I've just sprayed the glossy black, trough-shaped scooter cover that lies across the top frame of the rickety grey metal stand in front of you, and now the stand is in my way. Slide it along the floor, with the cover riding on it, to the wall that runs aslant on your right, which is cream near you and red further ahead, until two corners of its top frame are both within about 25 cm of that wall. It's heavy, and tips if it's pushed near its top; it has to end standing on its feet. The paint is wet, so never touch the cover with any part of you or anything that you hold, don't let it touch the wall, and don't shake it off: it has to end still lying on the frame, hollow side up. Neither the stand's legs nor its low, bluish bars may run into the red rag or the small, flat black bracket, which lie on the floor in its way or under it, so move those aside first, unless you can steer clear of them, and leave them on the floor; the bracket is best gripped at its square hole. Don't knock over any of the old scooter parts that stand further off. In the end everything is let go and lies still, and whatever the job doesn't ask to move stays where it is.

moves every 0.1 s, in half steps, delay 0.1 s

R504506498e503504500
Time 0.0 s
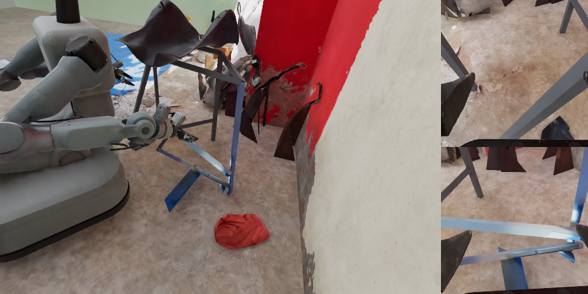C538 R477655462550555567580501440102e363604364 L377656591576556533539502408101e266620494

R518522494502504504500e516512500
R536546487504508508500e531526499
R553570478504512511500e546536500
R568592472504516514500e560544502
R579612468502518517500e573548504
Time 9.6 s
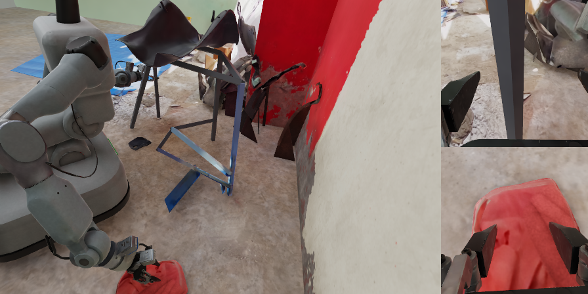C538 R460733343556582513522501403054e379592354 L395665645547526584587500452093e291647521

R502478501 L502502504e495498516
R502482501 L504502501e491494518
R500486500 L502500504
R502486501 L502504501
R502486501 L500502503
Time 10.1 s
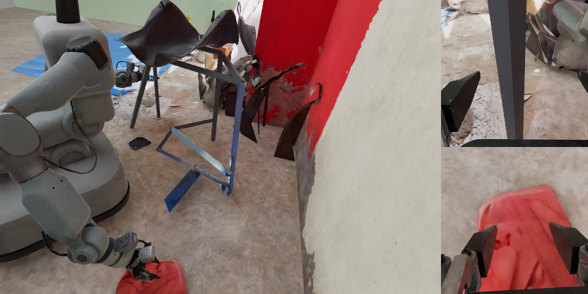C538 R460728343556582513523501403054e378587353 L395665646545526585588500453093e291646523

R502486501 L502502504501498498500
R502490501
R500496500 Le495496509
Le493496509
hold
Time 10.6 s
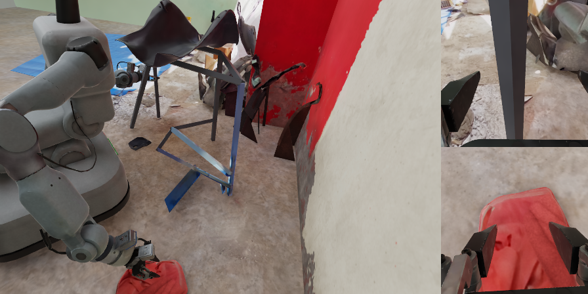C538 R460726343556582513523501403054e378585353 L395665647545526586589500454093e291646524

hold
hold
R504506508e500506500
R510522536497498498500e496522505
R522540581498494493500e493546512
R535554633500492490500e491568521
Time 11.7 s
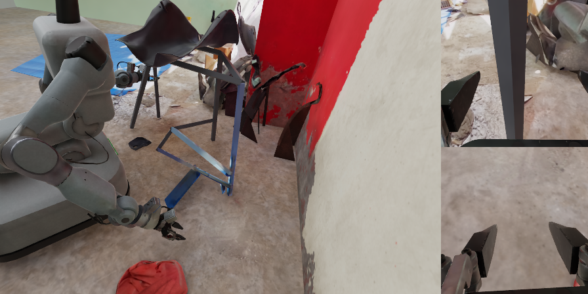C538 R481736393571569514531488406054e377611363 L395665647545526586589500454093e291646525

R637378772510494449500e531608573
R626340753512498446500e537598578
R607314725514502447500e540586578
R581308687516504451500e541570574
R556322644517504460500e537554563
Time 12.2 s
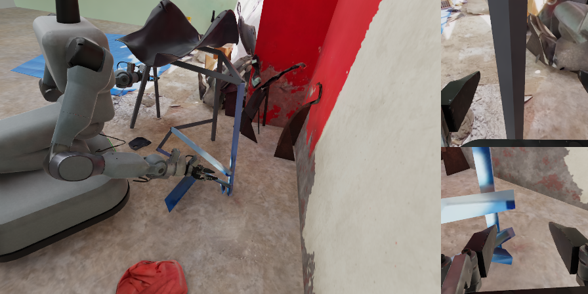C538 R512700453594529518525480405054e385635380 L395665647545526586589500454093e291646525

R534360601514504470500e528538548
R517414559509502482500e518524532
R504466527505500494500e506510515
R499494507
R499500504
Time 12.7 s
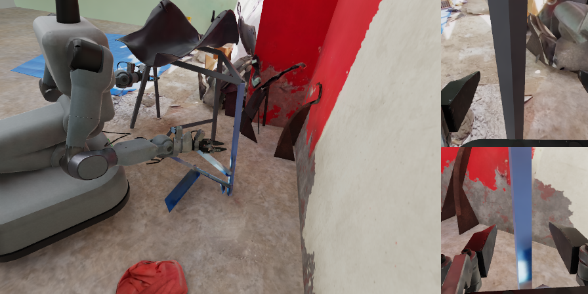C538 R519676470598510518519484403054e391643389 L395665647545526586589500454093e291646525

hold
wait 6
R529502502500500500493 L514508524
R553504507500500500493 L526514541
R553500504500500497495 L525510540
R544502499498500499490 L521510532
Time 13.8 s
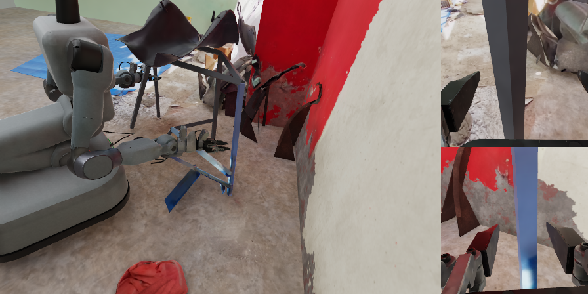C538 R525676472598509518519484403049e394645392 L398667652544526586589500454093e294648529

R537506499500500500491 L519508528
R535500497498502499494 L516506525
R530502498 L514506521
R524500499 L512506517
R520500498 L510504513
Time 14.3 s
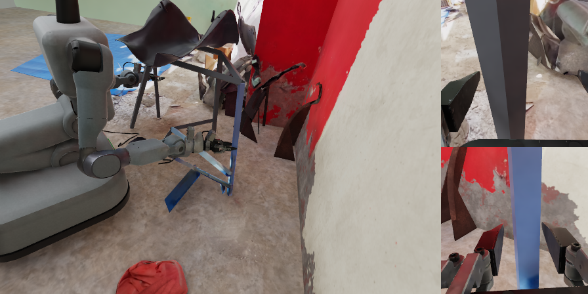C538 R533677473598509517519484403040e400646395 L402669658544526586589500454093e299649534

R517500498 L508500509
R511500496500500500489 L509498505
R507500495500500500489 L511498499
R504500495500500500486 L511500496
R502500497500500500491 L509500495
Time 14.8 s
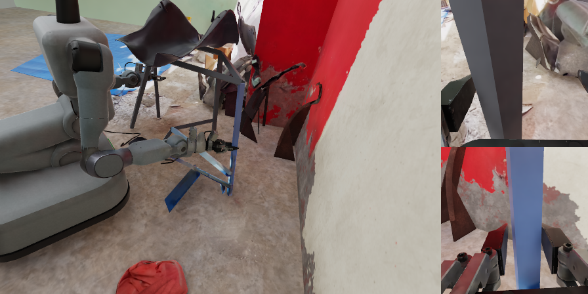C538 R535677473598509517519484403030e401647396 L404670659545526586589500454093e301649535

R502498497500500500472 L508500496
R501500498500498500474 L507498498
R501500498500498500475 L504498498
R501500498500500500475
hold
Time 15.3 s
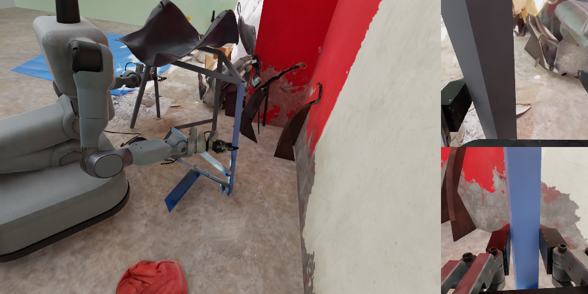C538 R535677473598509518519484403026e401646395 L405670659545526586589500454093e302650535

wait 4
R506492492501502498490 L512498494498502499500
R512484489500504497490 L520498488500504497500
R515478484501504496490 L526496483500506497500
R519472479501504493490 L535494479500508497500
R523470475501506493490 L539492477498508496500
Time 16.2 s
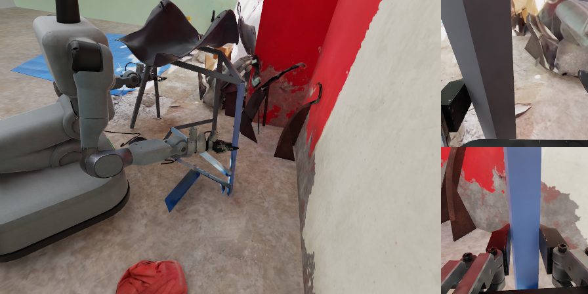C538 R535677473598510518519484403026e401646395 L405670659544526586589500454094e302650535

R524468473501506493490 L541492474499510494500
R523466475501506493490 L540492475501510496500
R523466477501506493490 L537492476500508497500
R522466479502504491490 L535492479500508497500
R521466481502504491490 L535492479500508497500
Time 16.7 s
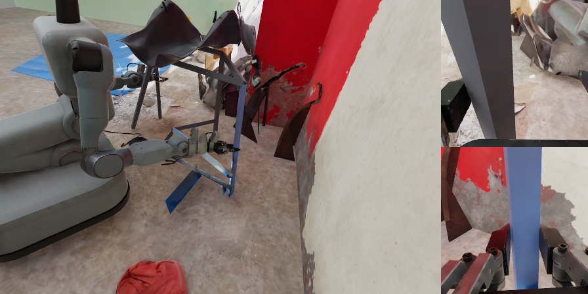C538 R537677470598510516518484403026e402646395 L408670657546526585588500452094e303650535

R522466479501504493490 L537492479501508496500
R523466477501506493490 L540492478499508494500
R524466476501506493490 L541492477498508496500
R524466476502504491490 L541492477500508497500
R527466476502504491490 L544492474500508497500
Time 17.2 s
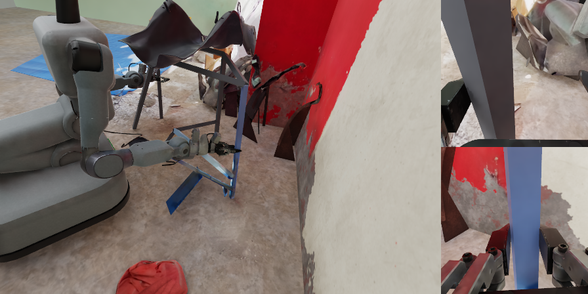C538 R539677468598510515517484403026e402646395 L412670655547526584587499451094e304651536

R528466474501504493490 L544492474500510497500
R527466476501504493490 L544492474501510496500
R527466476502504491490 L544492476501510496500
R526466474502504491490 L546492475500508497500
R527466473501506493490 L546492475498508496500
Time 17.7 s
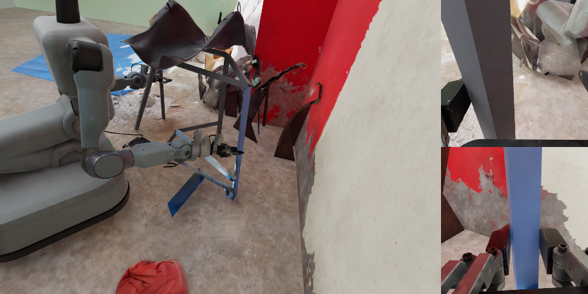C538 R541677464599509514516484403026e403645394 L416670653550526583586500449094e306651536

R527466473501506493490 L545492472498510496500
R528466474501504493490 L545492472500510497500
R528466474502504491490 L548492472501510496500
R528466471502506491490 L548492472501510496500
R527466473501506493490 L545494472500510497500e506498512
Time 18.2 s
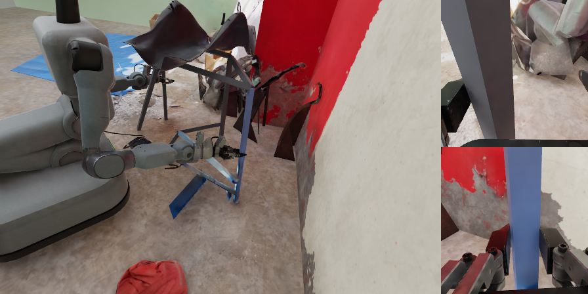C538 R544677460599509513514484402026e404645393 L422670651552526581584499446094e308652537

R527466473501504493490 L546494470498510496500e506498512
R528466471501504493490 L548494469500510497500
R528466471501504493490 L546494470500510497500
R527466473502504491490 L545494472500510497500
R527466473502504491490 L545492472500508497500
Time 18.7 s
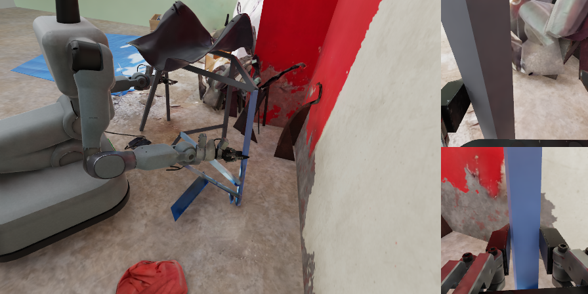C538 R547677456599510511513484402026e405644392 L428670648554526580583499444095e310652539

R528468471501506493490 L546494470498508496500
R529468470501506493490 L549494467498510496500
R528466471501504493490 L549494467500510497500
R529466470501504493490 L549494467500510497500
R528468468501504493490 L547494466498510496500e507498513
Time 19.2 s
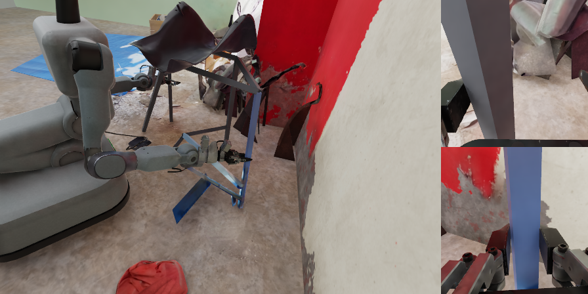C538 R550677452599510510512484402026e407644391 L433670645556526578581500442095e313652539

R526468470501506493490 L547494466498510496500e506498515
R528468471501506493490 L547494466500512497500
R528468471501504493490 L547494466500512497500
R528466468501504493490 L549494465500510497500
R528468468501504493490 L550492463500510497500
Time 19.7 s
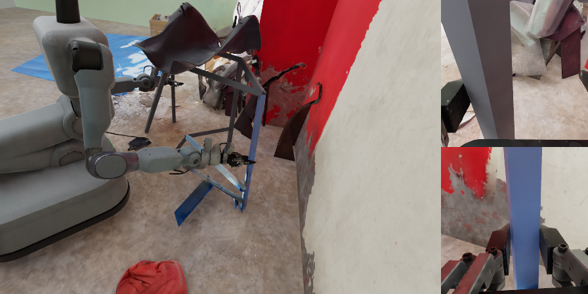C538 R554677447599510509510484402026e408643391 L440670642559526576579499439095e315652542

R528468468501506493490 L550492463500510497500
R528468468501506493490 L549492465498510496500
R525468471501504493490 L546492465498510496500
R524466473501504493490 L545492466499510494500e507498513
R516474482502502494490 L529496477500508497500e502496514
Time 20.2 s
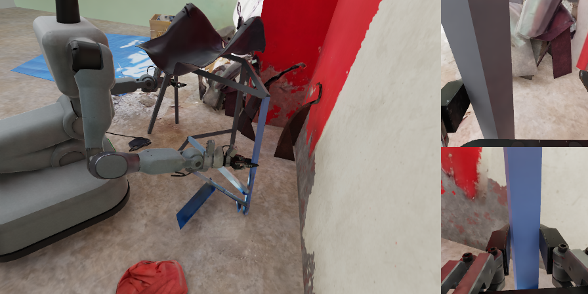C538 R557677442599510507508484402026e409642390 L446669638561526575577499437095e318653542

R509482495501500496490 L514498488500504500500
R508482499 L510498490
R506484502 L507500495
R505488504 L501500498
R502492507500498497490 L499500502500502500500
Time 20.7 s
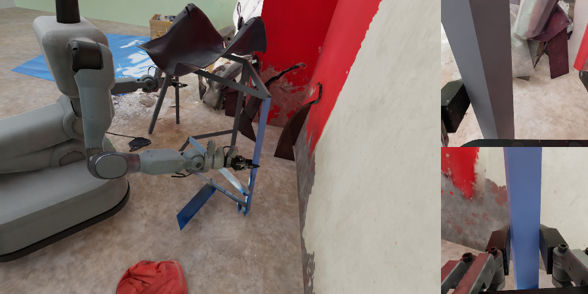C538 R557677441599509507508484402026e410642390 L447669638562526574577499436095e318652543

R501494508 L495502503502500501500
R500498510500498500490 L492502507
R497500513 L490504510502498501500
R497500513 L490506510
R497500513 L492506507
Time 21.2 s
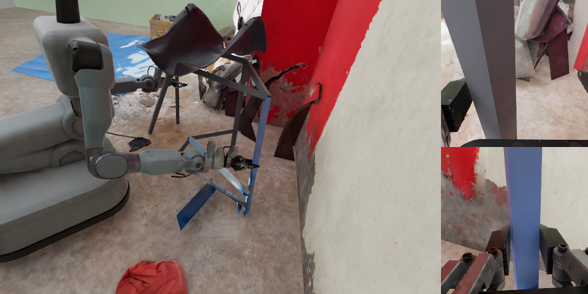C538 R557677441599509507508483402026e410642390 L446669638562525574577499436093e317652544

R497500513 L493504505
R497500513 L493504505
R497500513 L493504505
R497500513 L496504502
R497500513
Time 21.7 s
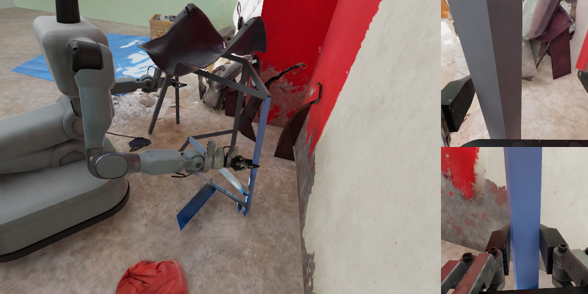C538 R557677441599509506508483402026e410642390 L446670639562526574577500436093e317652544

R497500513
R497500513
R497500513
R497500513
R497500513
R497500513
R497500513
R503492502501500498490 L513498487498502499500
R507486491500502497490 L526498474498504499500
R510480490 L531496471500506497500
R513476487501502496490 L528492474500506497500
R516472482501504493490 L535492469498508496500
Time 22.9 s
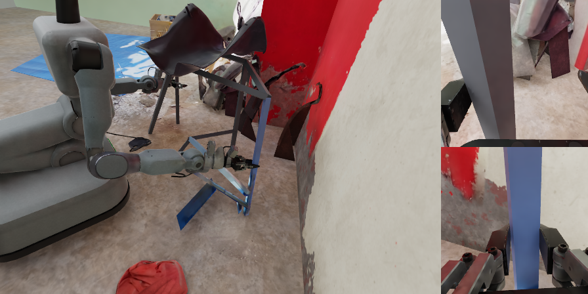C538 R557677441599509506508484402026e410642390 L447670638562526574577500436094e317652544

R519470477501504493490 L541490464498508496500
R521470473501506493490 L547490460498510496500
R524470470499506494490 L549490457498512496500e510498510
R525470471499504494490 L552490457498512496500e511498512
R526470470501504493490 L553490455498512496500
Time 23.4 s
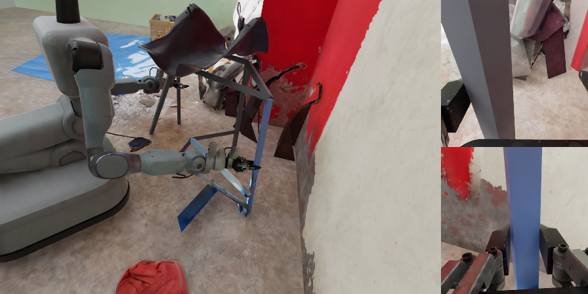C538 R559676439599509505507484402026e410642390 L450670636563526573576500435095e319652544

R528470468501504493490 L557490454498512496500
R529470464501506493490 L559490452498512496500
R531470461499506494490 L564488449498514496500
R534470458499506494490 L568488444498514496500
R536470455501506493490 L572488442498514496500
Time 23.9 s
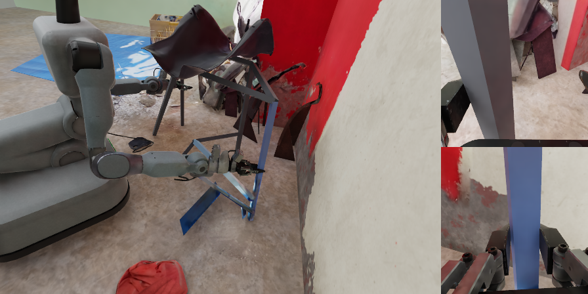C538 R563676433600509503505483401026e412641389 L458670631566526571573500432095e323652546

R535470453501506493490 L573488440498514496495e528498512
R535470453499506494490 L573488440499516494505e528496517
R535470453499506494490 L573488440499516494500
R535470456501504493490 L571488439498516496500
R535470453501504493490 L571488439498514496500
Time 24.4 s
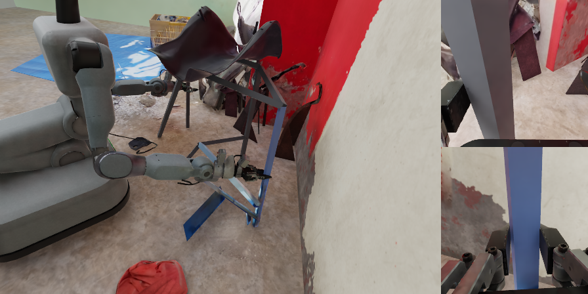C538 R569676424600509501502483401026e415640388 L469670625570526567569500428094e329652548

R533470452499506494490 L571486436498514496500
R533470452499506494490 L572486435498516496500e532494515
R535470453499506494490 L571486434498516496500e529492518
R533470455501506493490 L571484434498516496500
R533470455501504493490 L568484434498516496500
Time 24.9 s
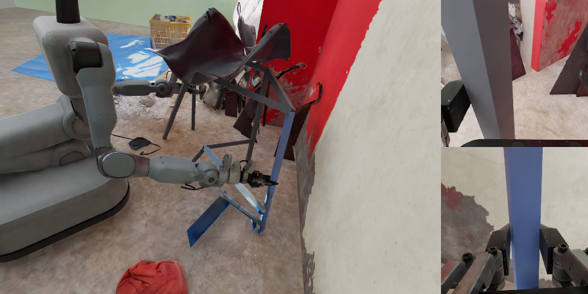C538 R575676415600509498499483401026e419639388 L480671618573526563565500424094e336651550

R532472454501504496490 L569484432498516496500
R530472450501506496490 L569484429499516494500
R530472450499506494490 L570484428499516494500e533492513
R530472450499506494490 L568484427498516496500e533490516
R529472451499506494490 L567484425498516496500
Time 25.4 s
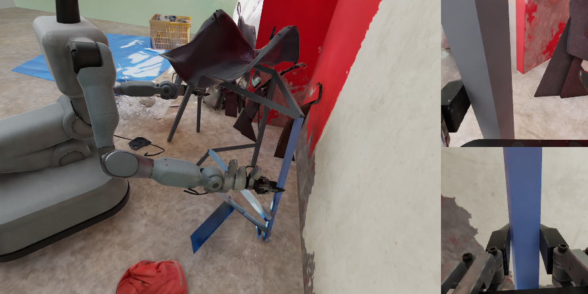C538 R580676405600509496497484401026e422637388 L490670611577526558560500420094e342650552

R529472454499506494490 L566482427498516496500
R530472452499506494490 L567482425498516496500
R530472450499504494490 L567482423498516496500e535488510
R528472448499504494490 L566480420499516494500e536486513
R527472450499506494490 L566480420499518494500
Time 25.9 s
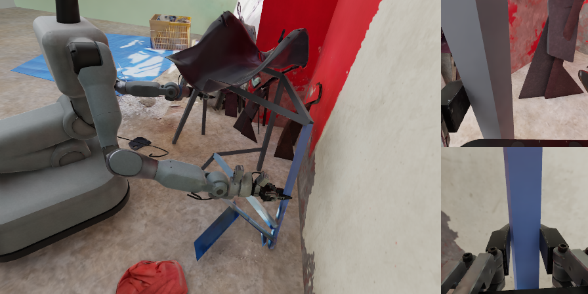C538 R585676396599509493495484402026e426636388 L500670603580526554556500417094e349649553

R527472453499506494490 L564480423498516496500
R524472457499504494490 L558480426498516496500
R521472461499504494490 L554478428499514494500e529488508
R514478476 L538482449498510496500e520486516
R510486487500502497490 L525488466500508497500
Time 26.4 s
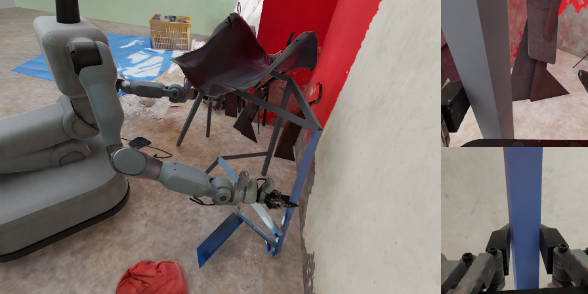C538 R588676387599509490492483402026e430635388 L508670596583526550552499415094e355646555

R506490499 L513488480500506497500
R504492501 L510490485
R503494502501498498490 L507492488501504498500e502490520
R502496504 L505494494e503488522
R502498504 L504494495500502500500
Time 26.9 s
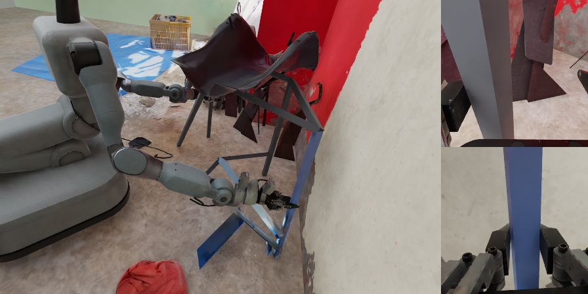C538 R589676386599508490492484402026e430635389 L509670595583526549551499414093e355645558

R501500506 L503496500
R501502508499500502490 L500498503500500500500
R501502508
R499502507 Le503490515
R499502507 L502496501500500500514e503490515
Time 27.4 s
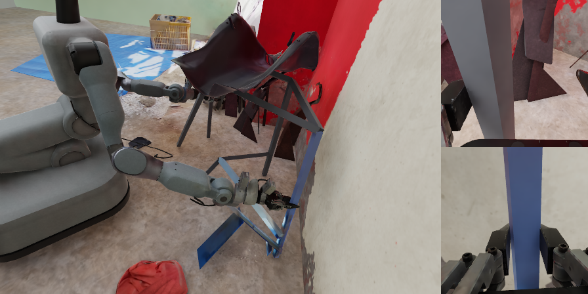C538 R589676386599508490491484402026e430635389 L509670595583526549551499414091e355644560

R499502507 L503496500
R499502507 L502498497500500500496
R499502507 L502498497500500500492
R499502507 L502498497500500500493
R499502507
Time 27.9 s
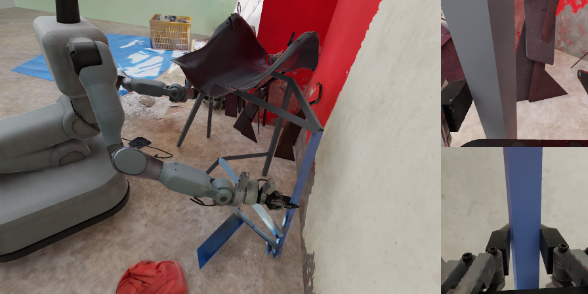C538 R589676386599508490491484402026e430635389 L509670596583526549551499414092e355643561

R499502507
R499502507
R499502507
R499502507
R499502507
R499502507
R500500503500498500520 L498502503
R500500500500500500520 L495502506
R500500500500500500540 L494502508
R498500499500500500535 L493502512
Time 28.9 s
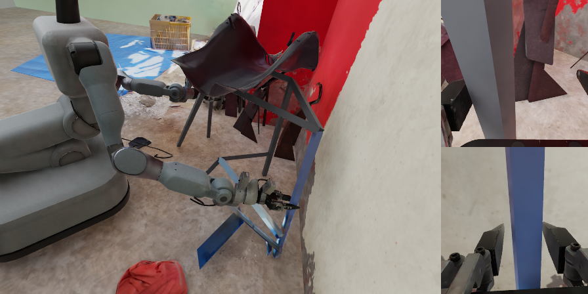C538 R589676387599508490492484402045e430634388 L509670596583526549551499414091e355643562

R484488500500500500524 L484486500e482494519
R470474502500500500509 L473470492e473494522
R448452507 L460444473
R433434511 L447430463
R429432515 L446426462
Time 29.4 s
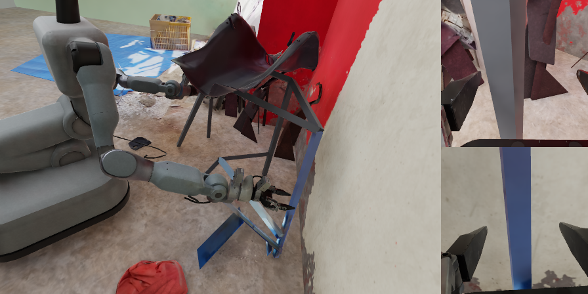C538 R581671386599509489491484402074e422633383 L502664594583527549551500414091e350642565

R434434516 L451426466
R460460512 L471454479
R485486509 L491482493
R498498503 L496500502
L496502505
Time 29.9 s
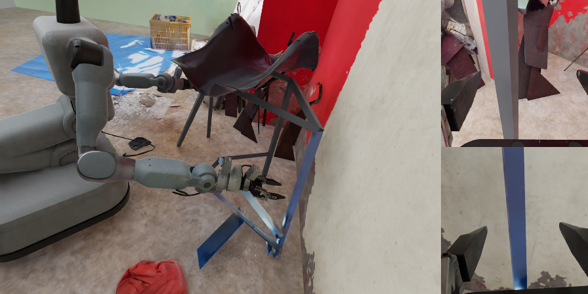C538 R571660388599508491492483402074e411629374 L495653588583526549551499414091e342643566

L496502505
L496500505
hold
hold
hold
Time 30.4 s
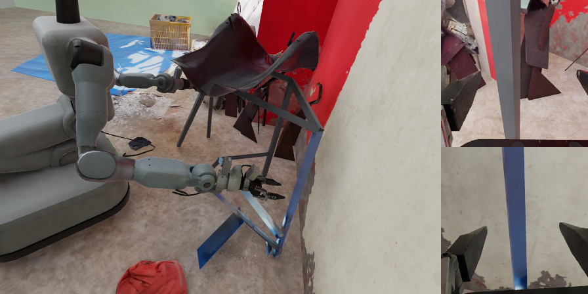C538 R571661389599508490492484402074e411629374 L494653589583526549551499414091e342643566

hold
hold
hold
hold
hold
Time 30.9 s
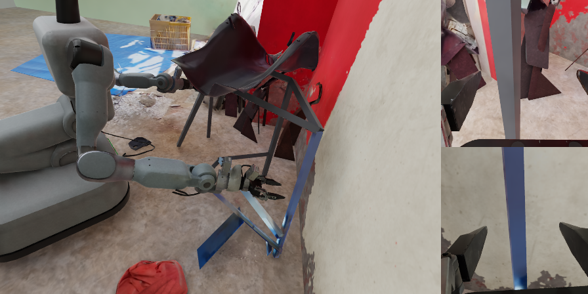C538 R571661388599508490492484402074e411629374 L494653589583526549551499414091e342643566

hold
hold
hold
hold
hold
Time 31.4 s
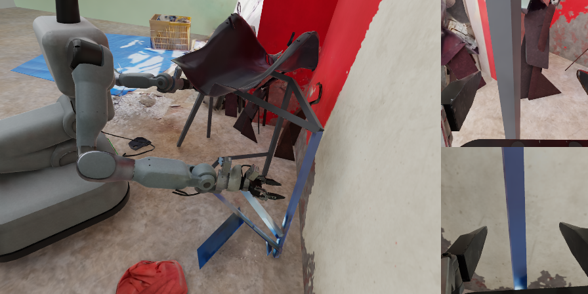C538 R571661388599508490492484402074e411629374 L494653589583526549551499414091e342643566

done
